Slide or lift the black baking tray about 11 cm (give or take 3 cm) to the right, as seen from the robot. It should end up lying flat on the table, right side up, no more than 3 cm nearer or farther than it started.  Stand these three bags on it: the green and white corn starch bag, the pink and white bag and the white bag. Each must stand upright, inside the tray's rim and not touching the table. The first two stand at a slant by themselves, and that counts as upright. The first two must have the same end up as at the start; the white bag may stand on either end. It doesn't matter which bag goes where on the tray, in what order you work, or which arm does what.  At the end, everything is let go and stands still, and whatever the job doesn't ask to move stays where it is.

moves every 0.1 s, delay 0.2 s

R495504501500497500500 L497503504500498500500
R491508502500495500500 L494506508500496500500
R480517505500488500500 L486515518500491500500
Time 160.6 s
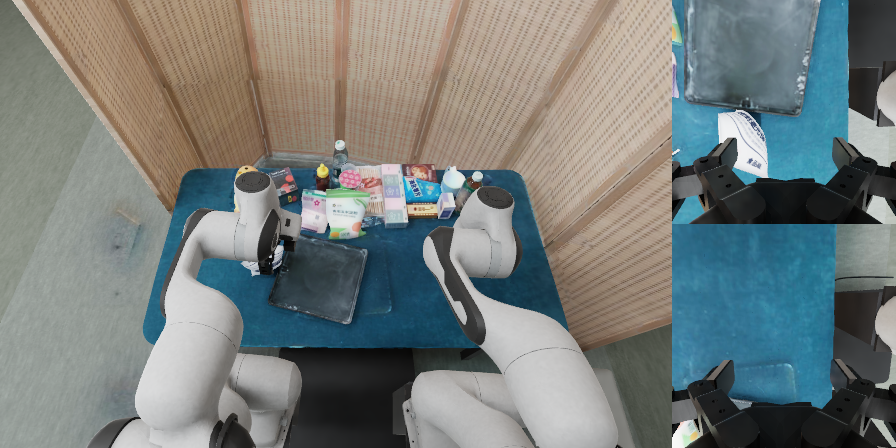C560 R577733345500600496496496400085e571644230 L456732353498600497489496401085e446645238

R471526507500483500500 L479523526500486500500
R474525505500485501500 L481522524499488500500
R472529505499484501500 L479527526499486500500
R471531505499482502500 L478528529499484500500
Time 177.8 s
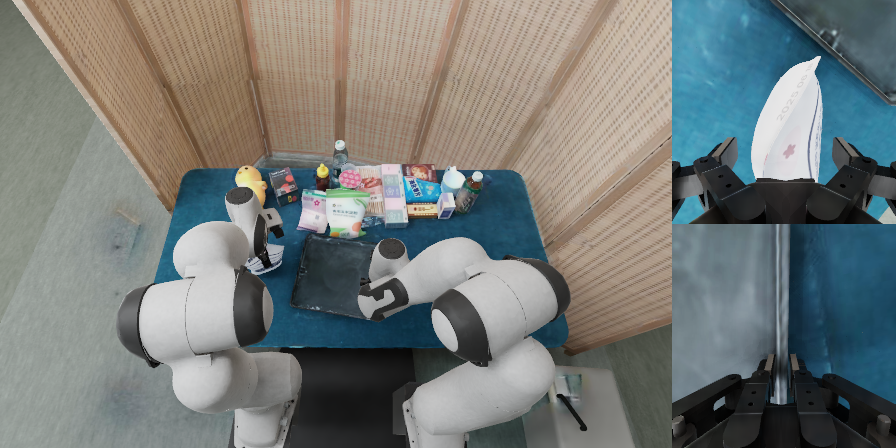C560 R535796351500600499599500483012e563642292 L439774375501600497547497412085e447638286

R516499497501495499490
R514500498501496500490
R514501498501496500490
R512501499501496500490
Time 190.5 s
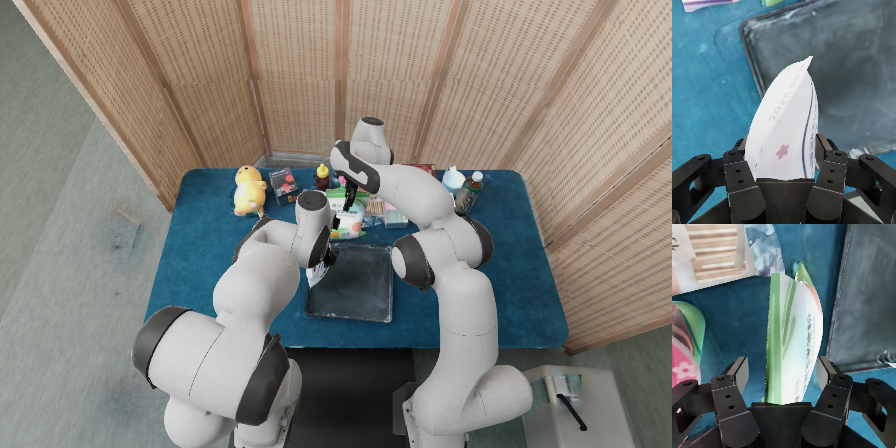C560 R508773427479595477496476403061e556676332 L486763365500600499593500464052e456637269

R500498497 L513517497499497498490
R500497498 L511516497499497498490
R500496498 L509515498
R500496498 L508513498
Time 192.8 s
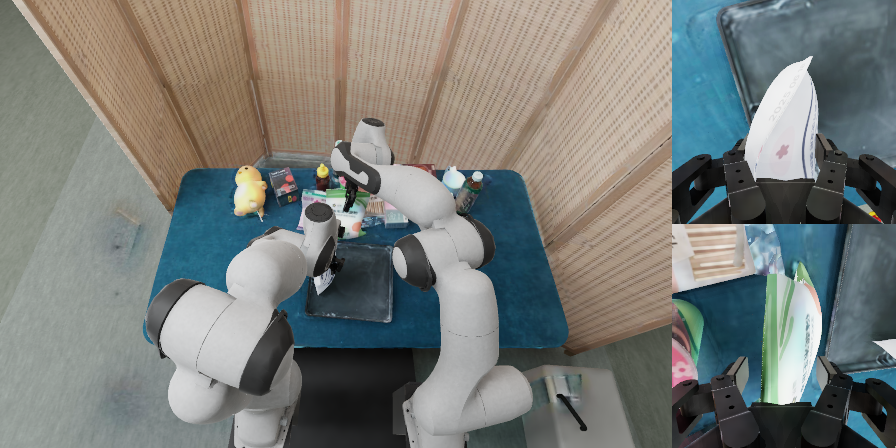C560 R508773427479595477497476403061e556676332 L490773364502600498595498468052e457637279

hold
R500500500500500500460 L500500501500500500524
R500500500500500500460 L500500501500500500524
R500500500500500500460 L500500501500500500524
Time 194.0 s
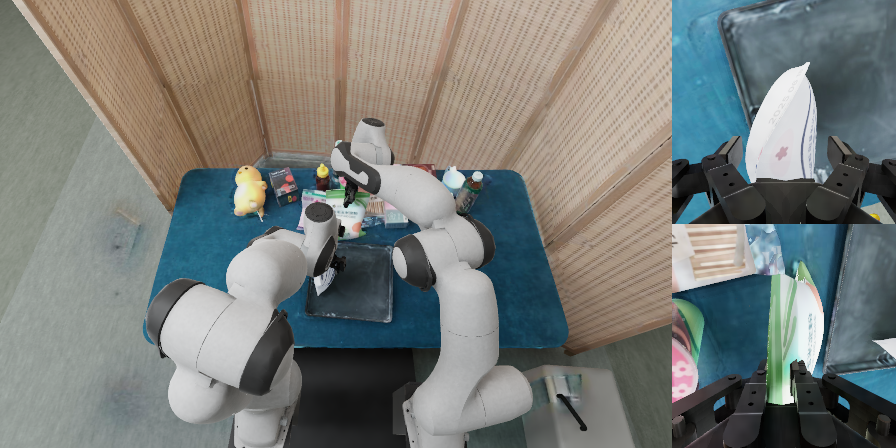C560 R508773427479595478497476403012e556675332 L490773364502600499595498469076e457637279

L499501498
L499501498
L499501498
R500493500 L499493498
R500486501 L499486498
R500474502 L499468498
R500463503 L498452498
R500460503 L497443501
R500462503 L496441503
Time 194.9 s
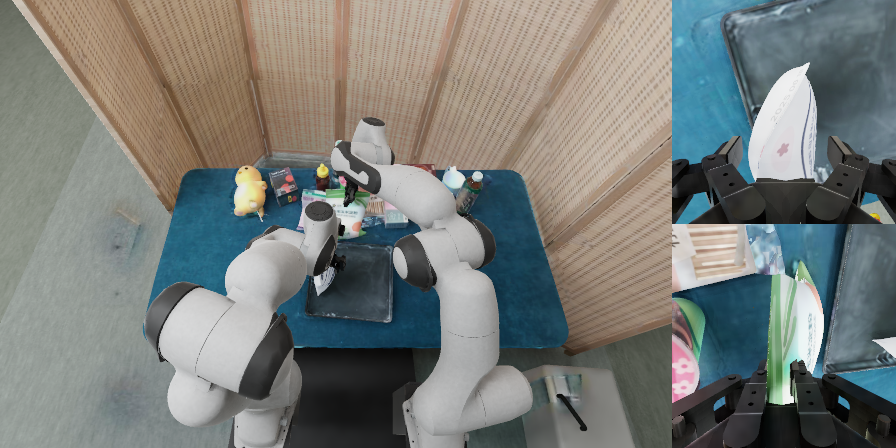C560 R508771427478595478497477403012e556675331 L490770364501600499595499469076e457637276

R500472503 L493453508498507498500
R500483503 L490465512496513497500
R500490503 L484479521495519495500
R500493503 L479488530493523495500
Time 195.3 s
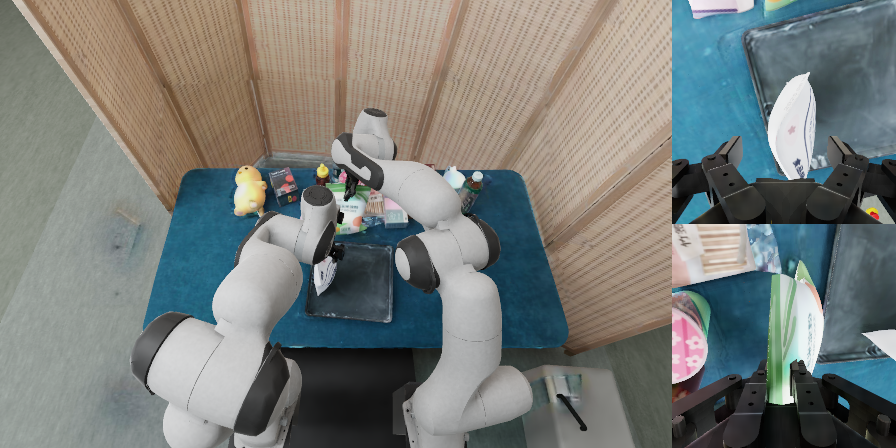C560 R508763427478595479498478403011e557672329 L488756367500600501595500468076e456637267

R500493503 L482494526494519496500
R500493504 L480498532493521496500
R499494504 L480499536493523496500
R499495505 L484499530494520496500
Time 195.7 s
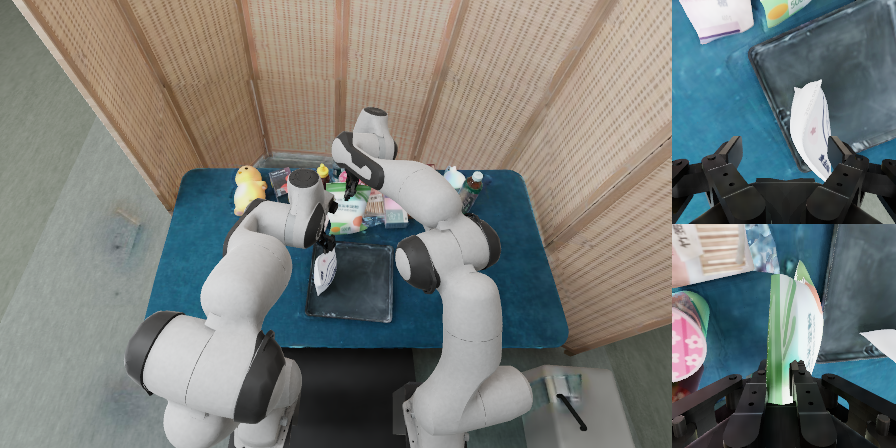C560 R508762427478595478498477403011e557671329 L482751373503600499588497452076e454637270

R499495505 L483499535493521496500
R499495505 L483500538493523496500
R499495505 L487500531494519497500
R499495505 L488501537494521496500
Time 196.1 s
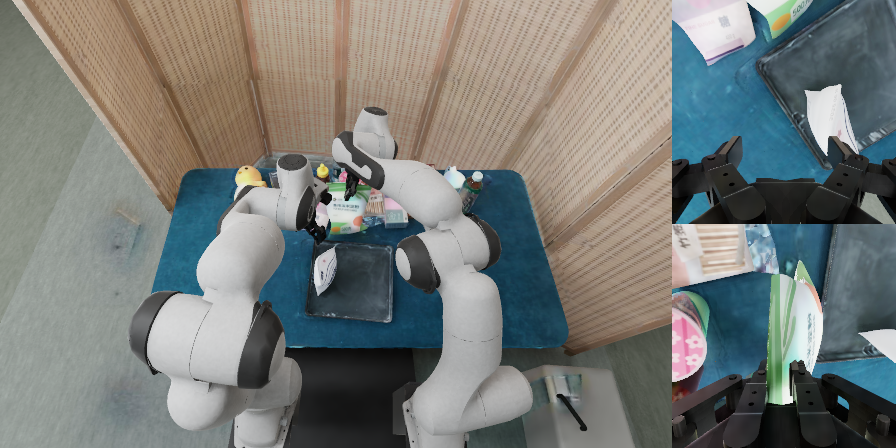C560 R509762427478595478498477403011e557671329 L478750381505600495579493439076e453637278

R499496505 L488502541494523496500
R498497505 L491502534494519497500
R498499504 L492504539494520496500
R499501503 L493505543493523496500
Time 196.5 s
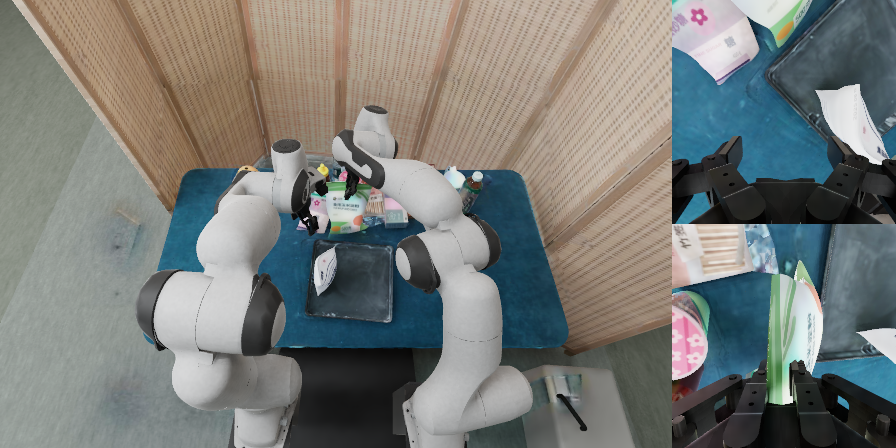C560 R509761427478595478498477403011e557672329 L474750390506599491566490425076e452638288

R499502503 L495504536494520496500
R499502503 L496506542494520496500
R499501503 L497508545494522495500
R499501503 L498507540494519496500
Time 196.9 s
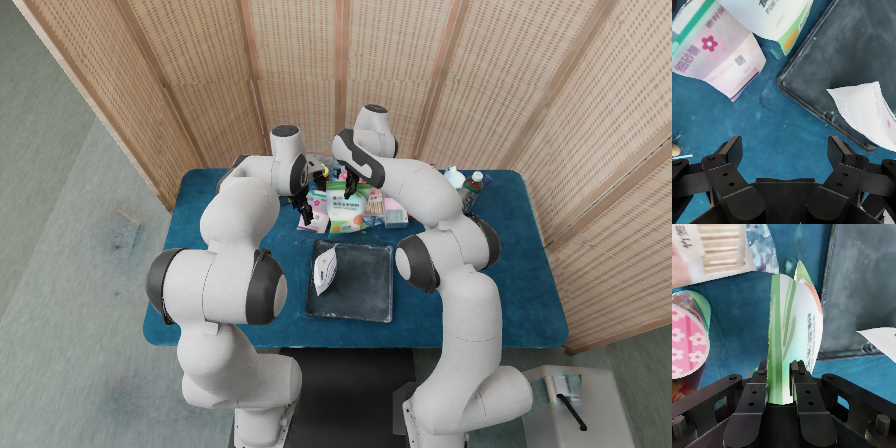C560 R509761427478595478498477403011e557672330 L472751401506599487550486414076e451642300

R499501502 L498509544494521496500
R499501502 L499511547494522495500
R499501502 L499509540495520496500
L501512543494521495500
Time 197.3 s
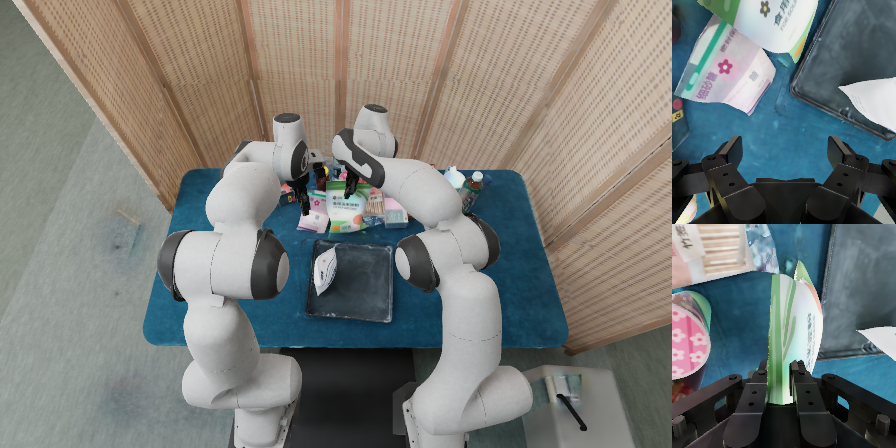C560 R508761427478595478497476403011e557672330 L471753412505598483534482408076e451647312

L501514545494523495500
L502511538494520495500
L504513538495519495500
L504513534495518495500
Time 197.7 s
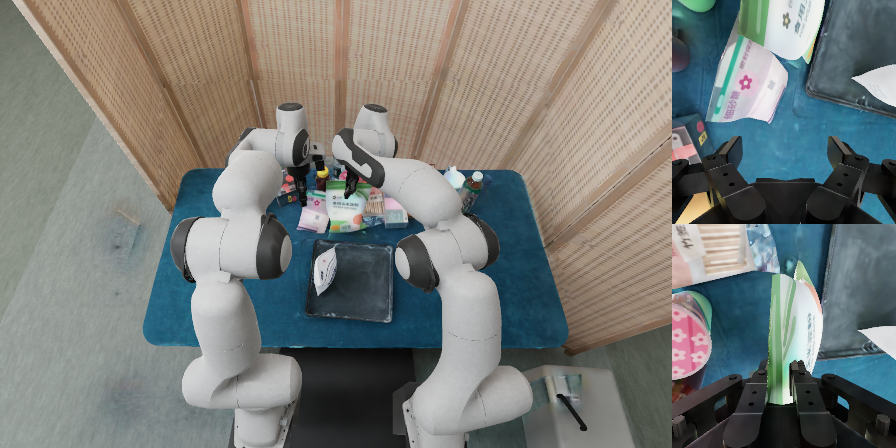C560 R508761428478595478497476403011e557673330 L471756422504598479516479404076e451654323

L504512532495518496500
L504509525496514496500
L504508522496513496500
L503507518496512496500
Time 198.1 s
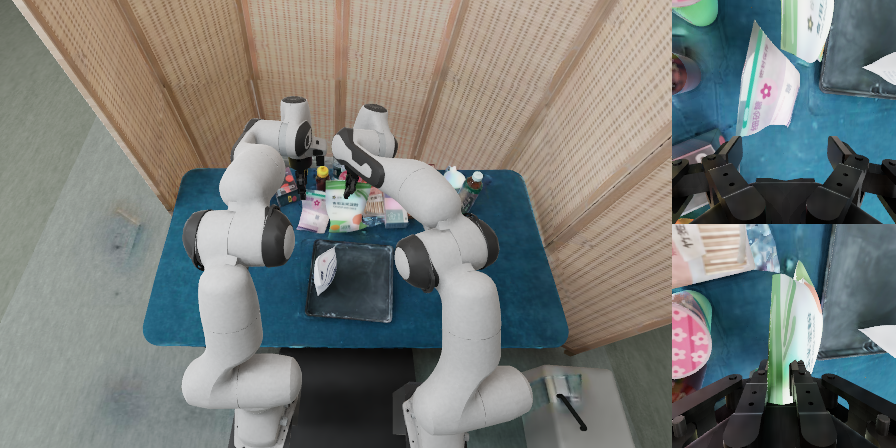C560 R508761428478595477497476403011e557673330 L472759430503597476502476403076e451662332

L502506516496511497500
L502506515497510497500
L503505513497509497500
L503505512497509497500
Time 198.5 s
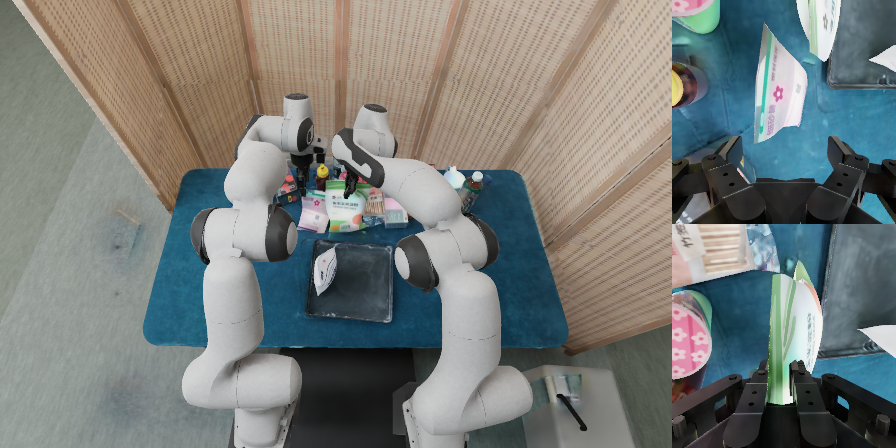C560 R508761428478595477497476403011e557673330 L472761435502597474493474404076e451668338

L503505511497509497500
L502505511497508497500
L502504508497507497500
L501502506498505497500
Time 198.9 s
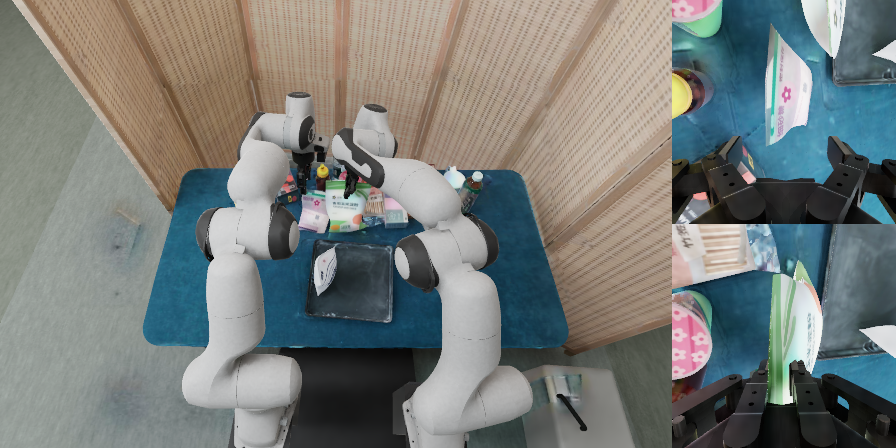C560 R508761428478595477497476403011e557673330 L473763438501596473488473404076e452672340

L501501504498505498500
L500500502498504498500
L501499501498504498500
L501499500498504498500
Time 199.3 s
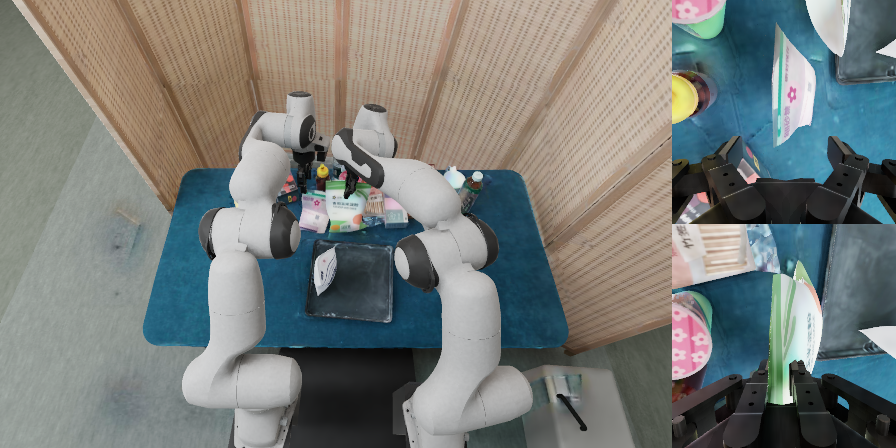C560 R508761428479595478497476403011e557673330 L473764440501596473486473405076e452674342

L501500500498504498500
L501500500497504498500
R505498495500501500490 L500500500497504498475
R510496489500503500490 L500500500498504498475
R520494479499505500490 L500500501498504498478
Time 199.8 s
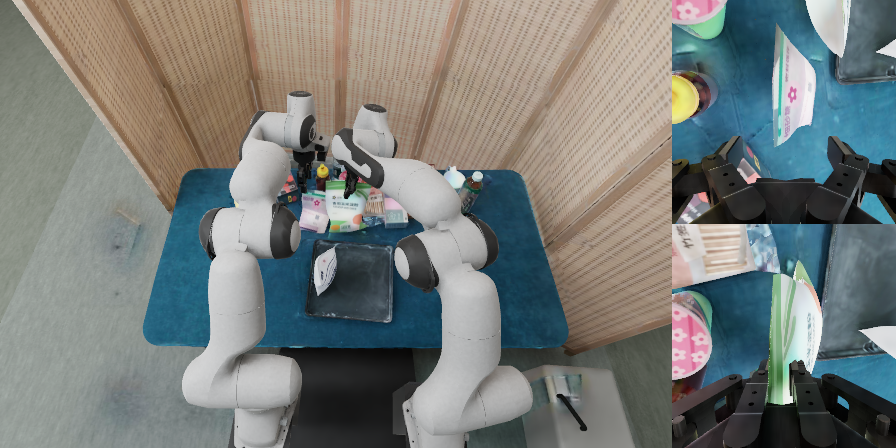C560 R508761428479595477497476403011e557673330 L473764440501596473486473405075e452675342

R530493468499507500490 L500500501498504497486
R528492470499507500490 L501500501498504497495
R528493462499509501490 L501500501498504497500
R527494456499510502490 L501501500498504497500
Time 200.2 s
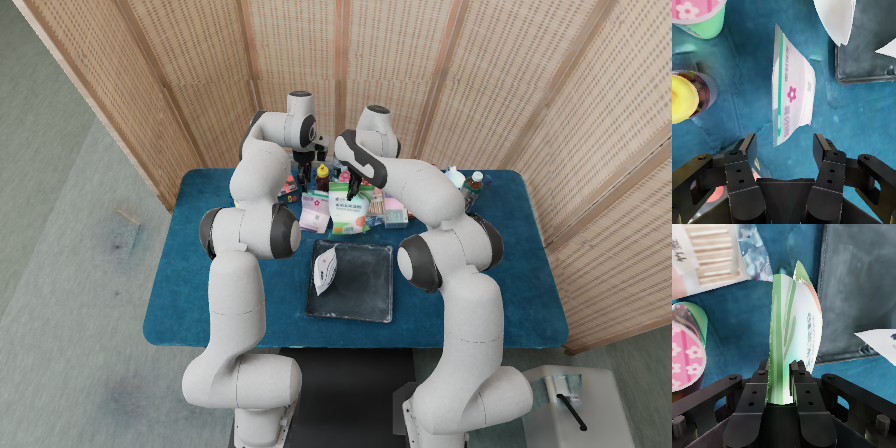C560 R512761425479595477493475403011e558670328 L473763440500596473486473405051e452675342

R521497447500508502490 L501501500498504498500
R518497440500506502490 L501501500498504498500
R514497439501504502490 L501501500498504498500
R509497437502503502490 L503504499498503498500
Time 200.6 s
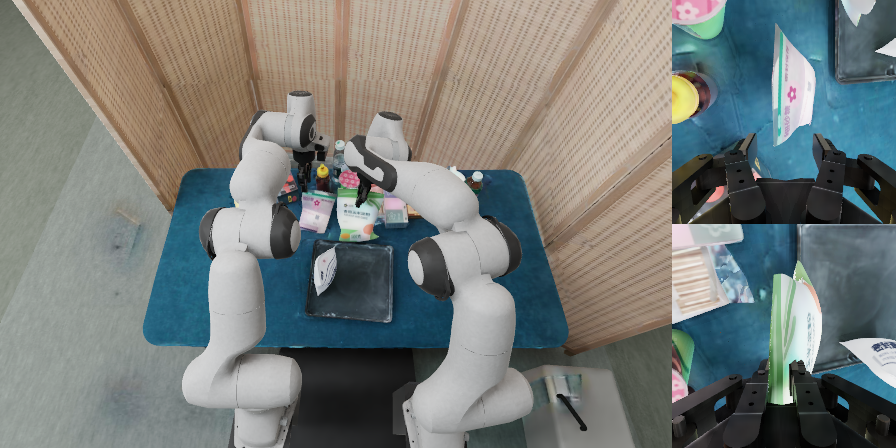C560 R519760416479595476487473405011e561661321 L473763440500596473485473405051e452675342

R507497436502503503490 L505507498497503498500
R504497437502502503490 L507509497497503498500
R503497436502502503490 L512514494497503498500
R502498437503501503490 L516518492497502498500
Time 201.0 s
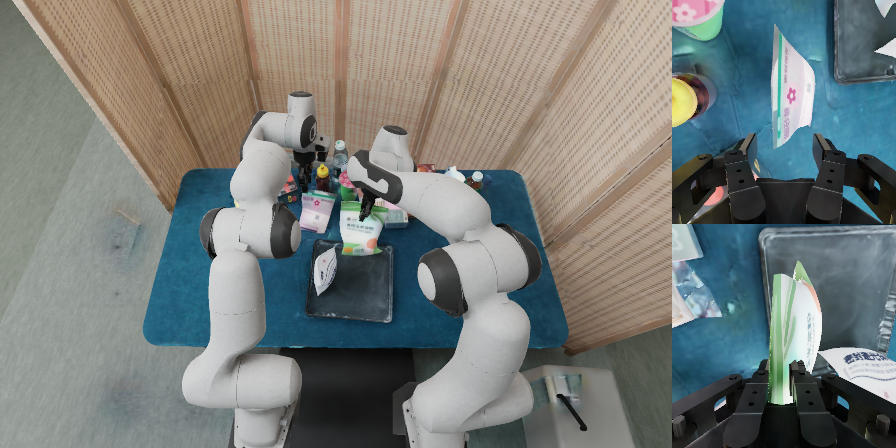C560 R521760402479595476485472405011e563652311 L473764439500596472485472405051e453675342

R502498438503501503490 L518521491497502498500
R503499438503501503490 L519525489497501499500
R503499438503501503490 L519528489
R504499443503501503490 L517527490
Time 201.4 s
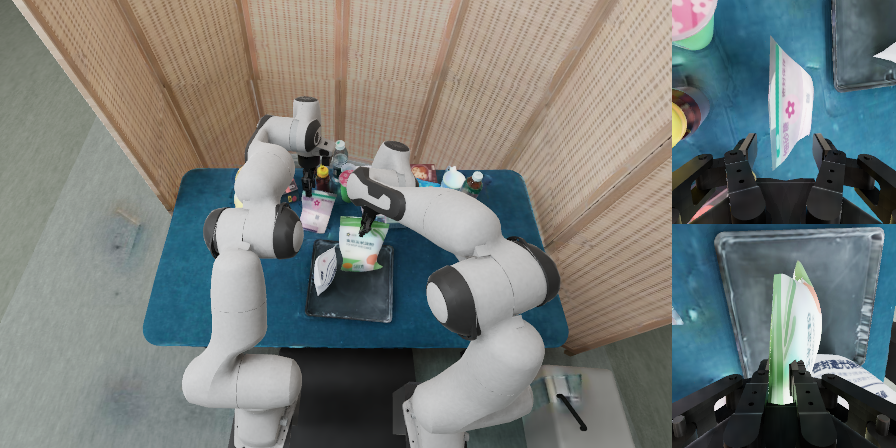C560 R520759387479594475485472405011e564646300 L477769437500595469482470406051e454677343

R504503445503501503490 L516528489499499499500
R504508446503501503490 L514529488
R504516452503501503490 L511525489499498499500
R504520459503501503490 L508521491
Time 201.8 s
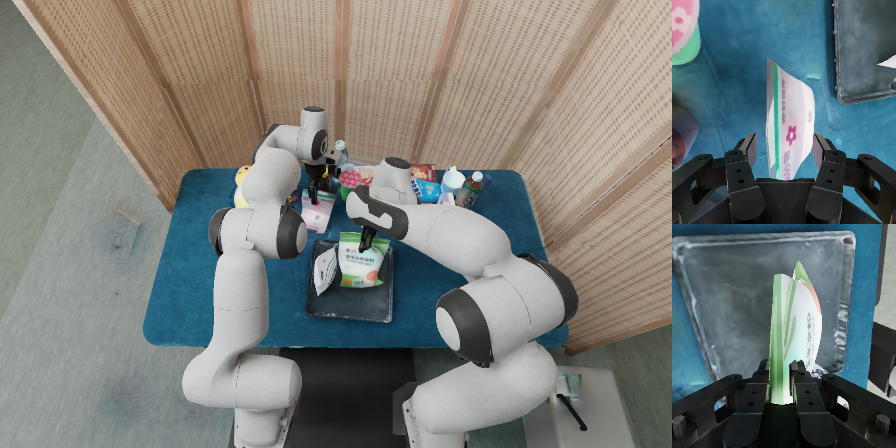C560 R520759374478594475485471405011e565641290 L482777434499594467481468407051e456679344

R505518470503501503490 L505514494
R505517477503501503490 L504508497
R504515482504501503490 L503504499
R504511486504500503490 L503502499
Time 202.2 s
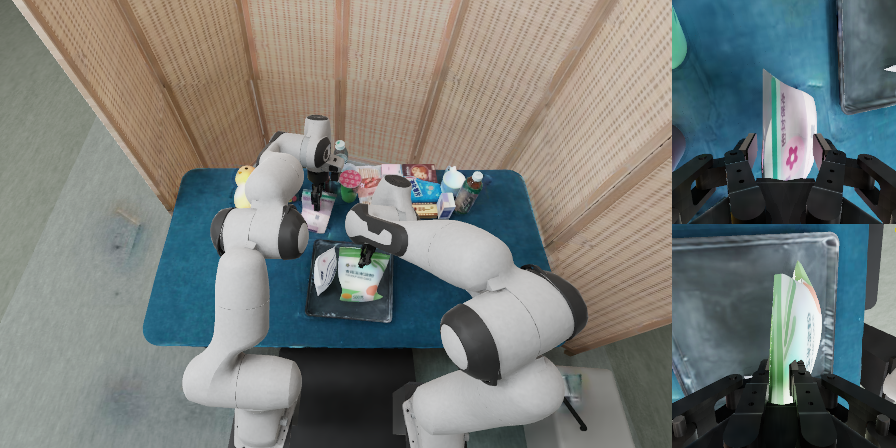C560 R520764364478594475484471406011e566640285 L484782431499594466482466408051e456679345

R503510486503500503490 L503502499
R503509486503500503490 L503502499
R503510487503500503490 L503502499
R503508489503500503490 L503502499
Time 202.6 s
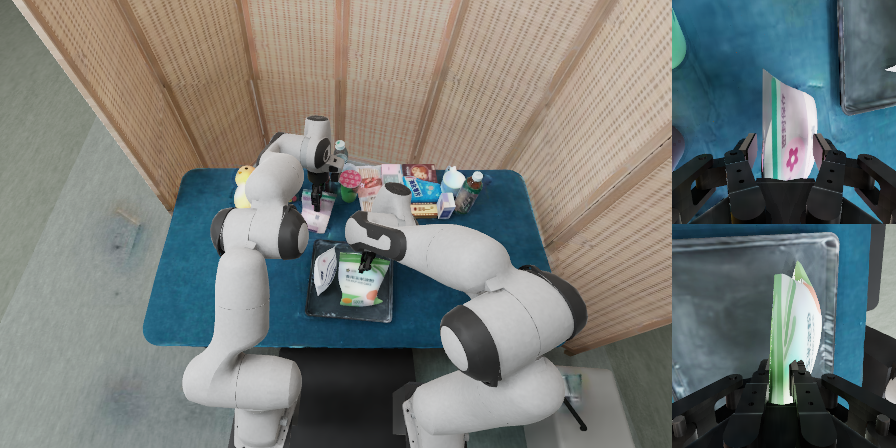C560 R520768361478595476484472405011e565640284 L484783431499594466482466408051e456679345

R503508489503500503490 L503501499
R503509489503500503490 L502500498
R503510489502501503490 L501499498
R503509489502501503490 L501498499
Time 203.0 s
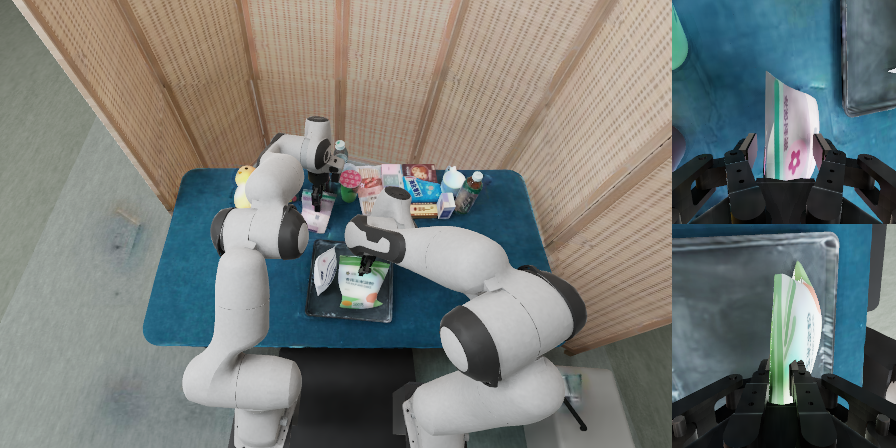C560 R520770360478595476484472405011e565640284 L484783432499594467482467407051e456679345

R503507491502500503490 L501498499
R503506493503500502490 L501498499
R503505494503500502490 L501498499
R503504494502500502490 L501498499
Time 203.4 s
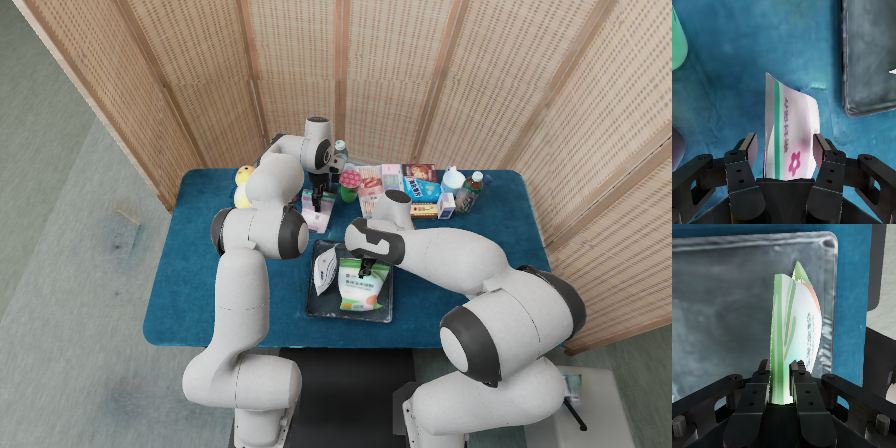C560 R520771359478595476484472405011e565640284 L484784432499594467482467407051e456679345

R503504494502500502490 L500498499
R503504494502500502490 L500498499
R503504494502500502490 L499498499
R503504494502500502490 L499498499
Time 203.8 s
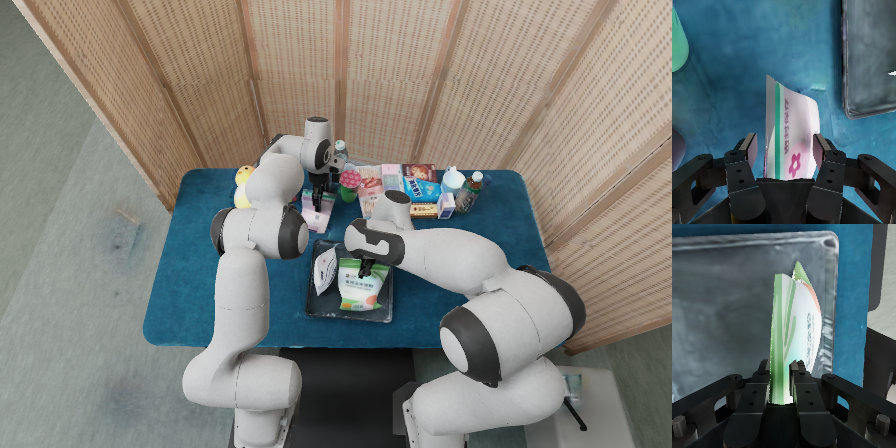C560 R520771359478595476484473405011e565640284 L485784432500594467483467407051e456679345

R503504494502500502490 L500498499
R503503494 L500498499
R503501495
R503499496
